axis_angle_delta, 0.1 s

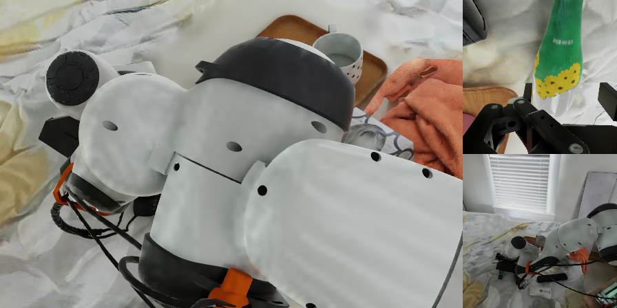R 544 638 70, 52 21 -83, 30 86 41, 72. Camera -122 205 862, 57 23 -79, 13 -97 -18

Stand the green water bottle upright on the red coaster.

position: 0.2 0.1 -0.6; rotation: -0.22 0.65 0.72 0.1; gripper: 8.0
